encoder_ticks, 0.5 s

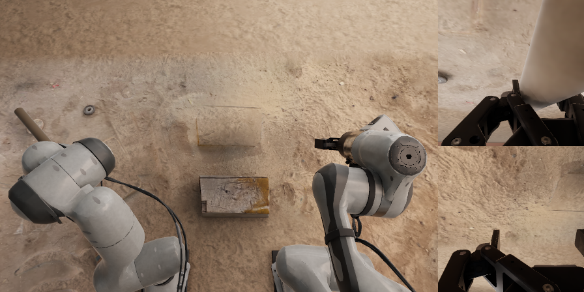R joints -5 -63 -8 -160 -4 126 -6, 349 -315 405, 48 -1 -87, 2 100 0, 87. L joints 20 28 36 -141 29 211 -32, 406 711 115, 44 50 -74, -75 66 0, 43. Camera 0 10 1162, 41 3 -91, 1 -100 -3
1995,1331,1962,225,2007,3480,1981,87,2272,2361,2454,439,2373,4446,1686,43

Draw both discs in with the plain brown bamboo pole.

1995,1331,1962,225,2007,3480,1981,88,2379,2369,2362,492,2480,4349,1618,3
